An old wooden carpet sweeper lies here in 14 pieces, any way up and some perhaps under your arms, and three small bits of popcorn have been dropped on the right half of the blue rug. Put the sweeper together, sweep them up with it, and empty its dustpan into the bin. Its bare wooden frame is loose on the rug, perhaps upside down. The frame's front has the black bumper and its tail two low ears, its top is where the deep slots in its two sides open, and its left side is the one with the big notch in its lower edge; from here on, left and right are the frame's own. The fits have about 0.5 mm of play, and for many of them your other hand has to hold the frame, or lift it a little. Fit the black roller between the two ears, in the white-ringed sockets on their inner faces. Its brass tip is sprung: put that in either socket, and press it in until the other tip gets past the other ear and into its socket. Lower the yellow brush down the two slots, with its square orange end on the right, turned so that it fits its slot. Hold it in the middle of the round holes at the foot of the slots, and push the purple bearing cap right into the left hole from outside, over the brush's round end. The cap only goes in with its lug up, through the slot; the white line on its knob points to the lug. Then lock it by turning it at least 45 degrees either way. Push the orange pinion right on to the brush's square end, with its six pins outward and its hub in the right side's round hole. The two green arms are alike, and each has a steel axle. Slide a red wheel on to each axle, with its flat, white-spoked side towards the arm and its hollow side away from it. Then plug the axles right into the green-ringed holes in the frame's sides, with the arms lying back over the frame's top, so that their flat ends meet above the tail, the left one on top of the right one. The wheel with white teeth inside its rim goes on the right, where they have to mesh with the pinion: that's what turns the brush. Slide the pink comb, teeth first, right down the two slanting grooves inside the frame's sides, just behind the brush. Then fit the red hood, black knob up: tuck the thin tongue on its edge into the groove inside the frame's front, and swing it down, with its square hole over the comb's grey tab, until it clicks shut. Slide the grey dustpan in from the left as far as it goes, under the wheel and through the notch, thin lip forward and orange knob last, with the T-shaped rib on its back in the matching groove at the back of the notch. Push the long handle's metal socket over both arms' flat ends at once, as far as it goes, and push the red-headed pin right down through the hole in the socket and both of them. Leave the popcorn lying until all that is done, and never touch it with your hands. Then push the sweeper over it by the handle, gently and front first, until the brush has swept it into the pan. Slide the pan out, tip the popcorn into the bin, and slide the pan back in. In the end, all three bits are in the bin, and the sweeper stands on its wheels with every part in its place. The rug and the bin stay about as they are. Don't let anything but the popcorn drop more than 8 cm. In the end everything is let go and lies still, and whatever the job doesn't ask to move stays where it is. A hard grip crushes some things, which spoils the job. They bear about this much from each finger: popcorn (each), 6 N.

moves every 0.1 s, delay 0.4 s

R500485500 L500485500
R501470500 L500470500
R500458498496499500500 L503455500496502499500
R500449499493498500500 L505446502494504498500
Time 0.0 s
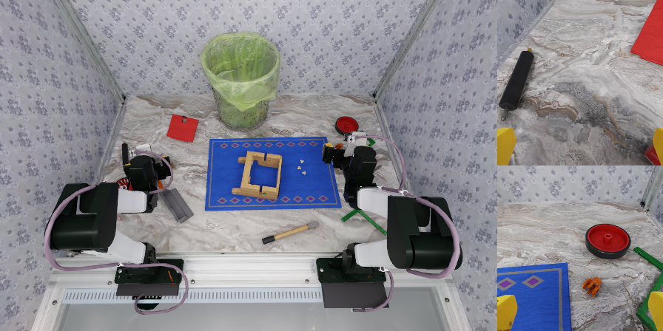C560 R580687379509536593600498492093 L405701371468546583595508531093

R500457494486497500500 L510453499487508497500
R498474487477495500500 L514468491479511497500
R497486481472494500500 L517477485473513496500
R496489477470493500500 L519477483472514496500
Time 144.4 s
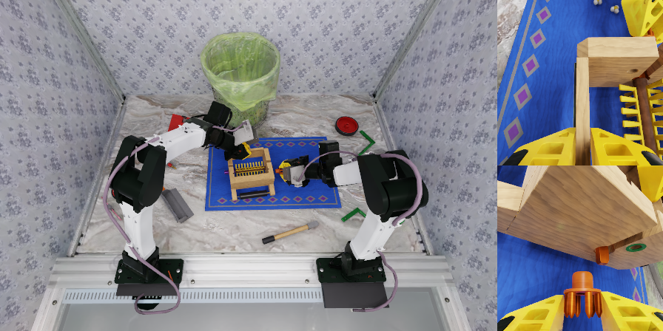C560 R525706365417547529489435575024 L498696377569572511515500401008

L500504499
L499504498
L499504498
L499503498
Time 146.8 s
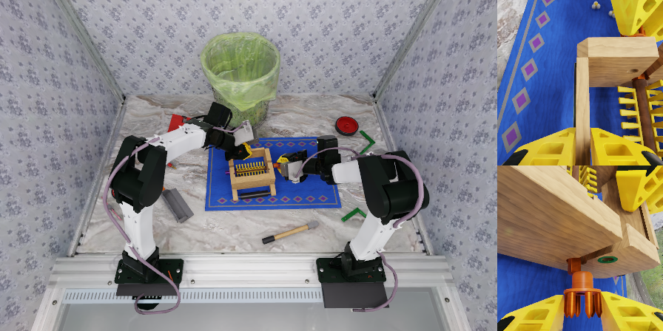C560 R523703368417546531489431572024 L499696377570570511515500401008

R496505497
R496505497
R496505497
R496505497
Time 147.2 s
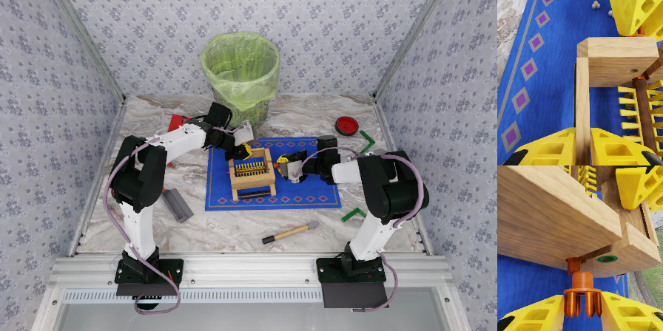C560 R523703368417547531489432572024 L499696377570570511515500401008

R497504497
R498504497
R498502498 L502498501
R499502498 L502498501
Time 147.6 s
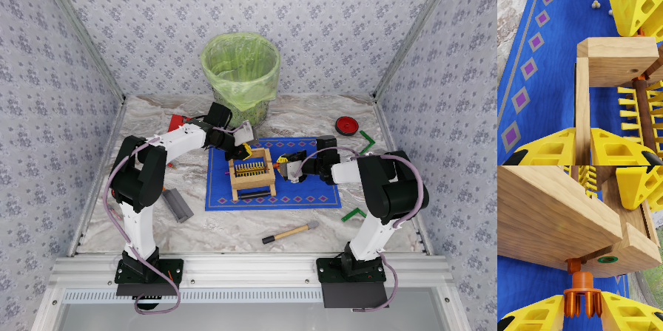C560 R523703368417547531489432573024 L498696377570571511515500401008

R499501498 L502498501
R499501498 L502498501
R499500498 L502498501
R499500498 L502498501
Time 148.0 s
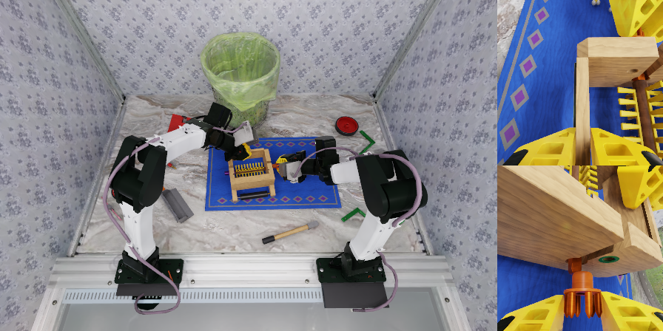C560 R523704368417547531489433573024 L498697377569571511515500401008

L502498502
R499500498 L502498501
L502498501
L502498501
L502498501
L501498501
R501501499499500500490 L502498501
R503501500498501500490 L502498501
R504501500 L501498501
R504502500497501500490 L501498501
R504502499496501500490 L501498501
R505503499495501500490 L501498501
R505503499495501499490 L501498501
R505503499494501499490 L501498501
R505502500495501500490 L501498501
R505501501496501500490
R506502501497502499490
R506504501496502499490 L498502500
R506504501497502499490 L498502500
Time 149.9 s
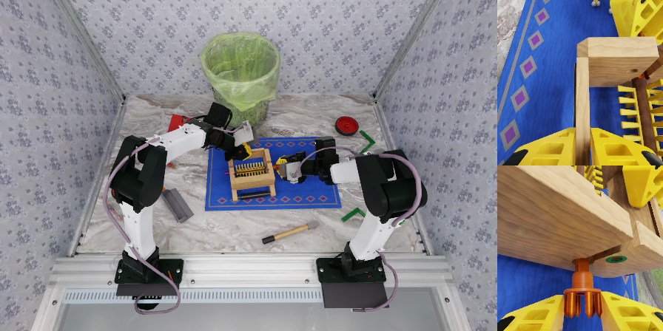C560 R523704367417548529489435575024 L499696377570570511515500401008

R506503501497502499490 L498502500
R505504500 L498502500
R504503500 L498502500
R504503500 L498502500
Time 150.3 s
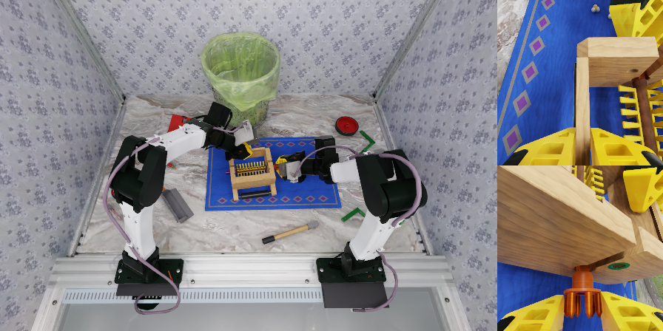C560 R522704367417548528489435576024 L499696377571569511514501401008

R504503500 L498502500
R503503501 L498502500
R503503501 L497502501
R503502501 L497501501
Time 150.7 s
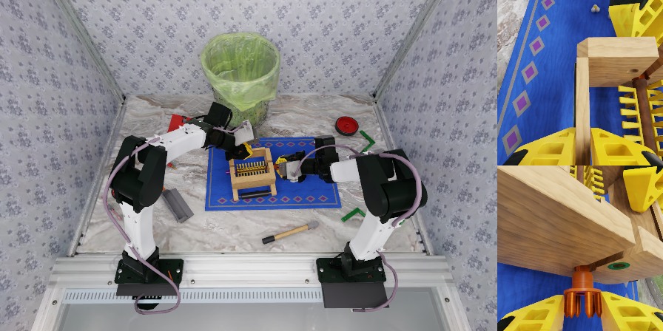C560 R522704367417548528489436576024 L499696377571569511514501401008

R503502501 L497501501
R502502501 L498501501
R501501502 L498501501
R501501502
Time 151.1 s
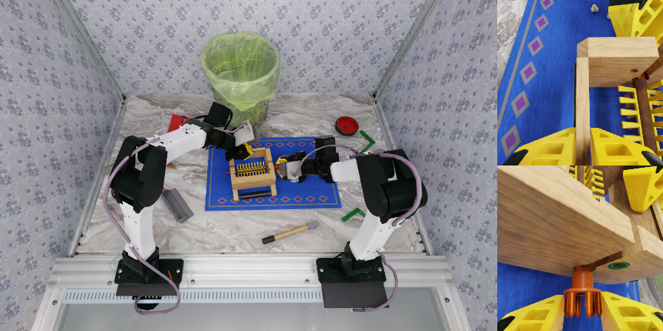C560 R522704367417548527489437577024 L499696377571570511514501401008

hold
hold
hold
hold
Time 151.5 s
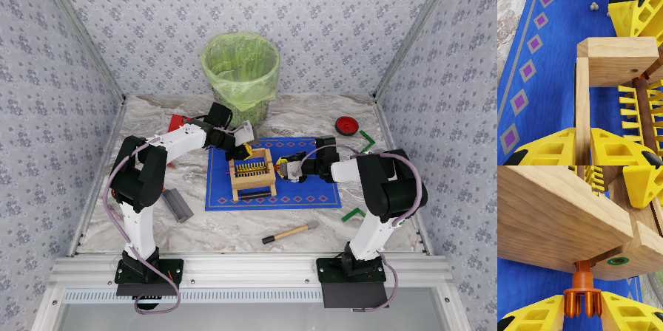C560 R523704367417549527489438578024 L499696376570570511514500401008

R498500500
R495500498501499499490
R494499497
R493498496
R493497497
R492494497502497502490 L501501498
R491492497502497502490 L500502498
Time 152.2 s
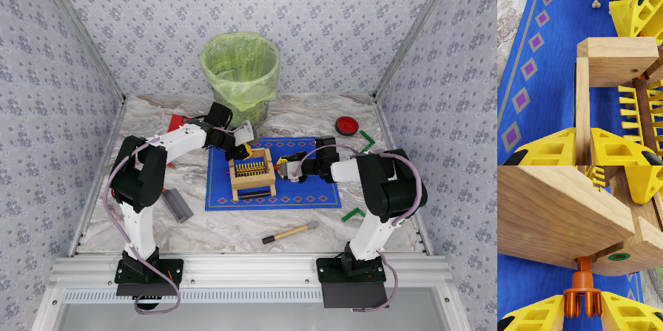C560 R523705367418550528489438578024 L499696377570571511515501401008

R491491497502497502490 L500502498
R491491497503497502490 L500501498
R490490497503497503490 L500501498
R490490498503496503490 L500502498
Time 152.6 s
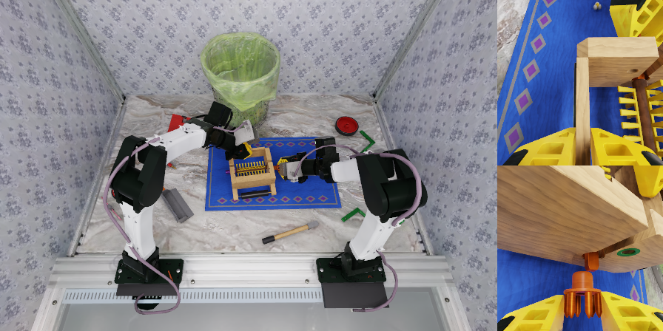C560 R524706367419552529489439579024 L499696377570571512515501401008

R490489497503496503490 L500502498
R491490498503497503490 L500502498
R493490499503498503490 L500502499
R495490501503498503490 L499502499
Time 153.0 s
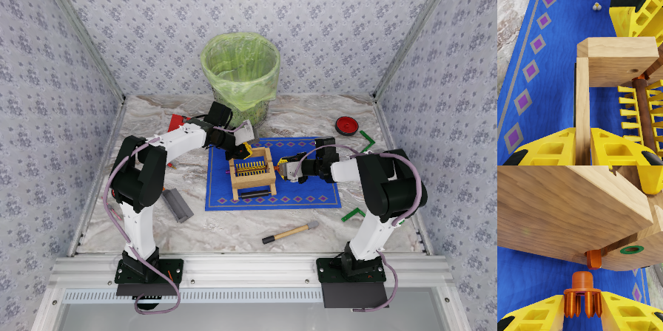C560 R524707367420552529489440579024 L499695377570570511515501401008

R497490501503499503490 L499502499
R498491501503499503490 L499502499
R498492501503499502490 L499502499
R499494501 L499502499
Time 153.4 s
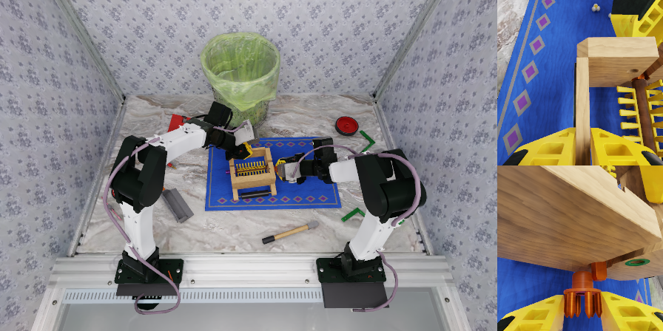C560 R522707366419552527487440579024 L499695377570570511515501401008

R499495501 L499502499
R499495502 L499503499
R499495502 L499502499
R499496502 L499503499
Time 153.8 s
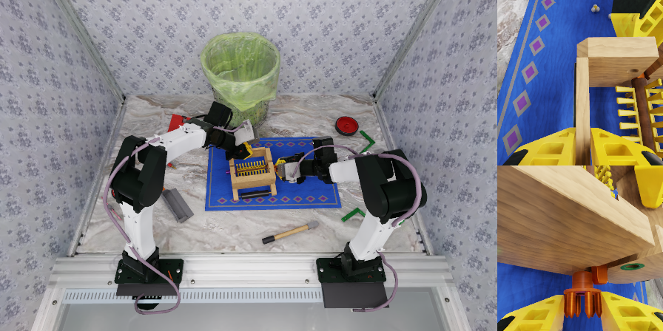C560 R522706366418551527488439578024 L499695377571570511515501401008

R499496502 L499503499
R500497502 L499503499
L499503499
L499503498
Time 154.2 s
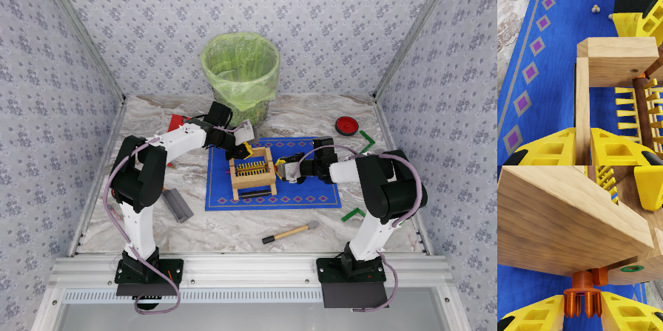C560 R522705366418551527488439578024 L499695377571570511515501401008

L499503499
R505500502 L499503498
R508501503500501500490 L499502498
R508501503 L499503498
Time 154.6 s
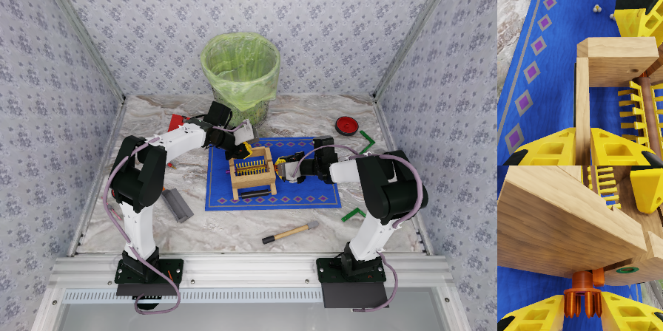C560 R522704366418550527488438577024 L499695377571570511515501401008

R510501502 L499502499
R513502502 L499502498
R512503502 L499503498
R513504502 L499503498
R514505502 L499503498
R513505503499502498490 L498503498
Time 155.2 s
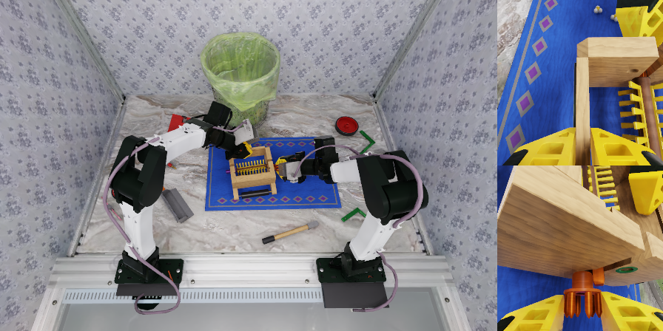C560 R522704366417549527488437577024 L499695378571569512515501401008

R510505501498502498490 L499502498
R507506499498501498490 L501498501
R506506499497501498490 L502495505
R506507499497501497490 L502495505
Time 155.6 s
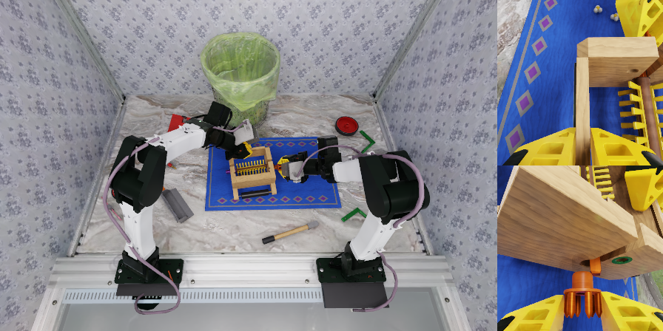C560 R524703367416547528489436576024 L499696377571570511515501401008

R506508499497501497490 L502495505
R506508499497502497490 L502495505
R504507499497502498490 L503495505
R503506499497501498490 L502495505
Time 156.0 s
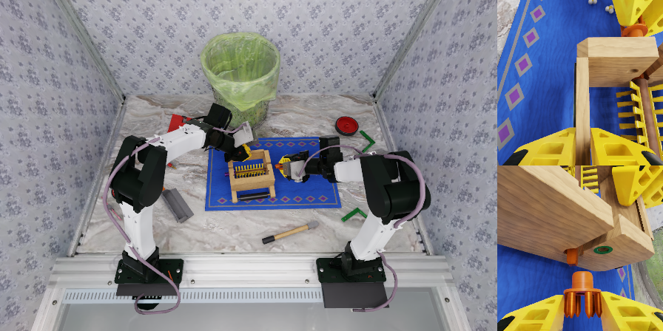C560 R525703367416547528489435575024 L498697376570571509515498401008

R502505500497501498490 L502495505
R502504500 L503495505
R501503502 L502495505
R501502502 L502496504
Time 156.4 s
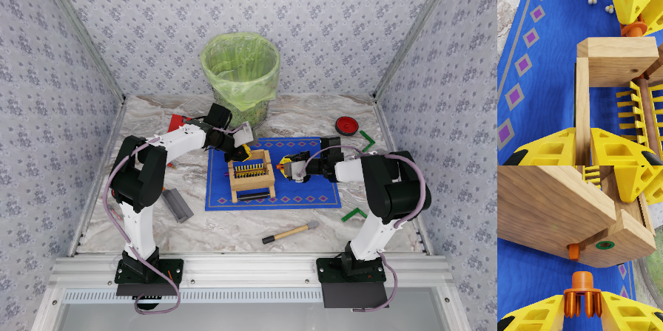C560 R526703367417547528489436576024 L498697376570571509515498401008

R501502502 L502497503
R501502502 L501499502
R500501501
hold
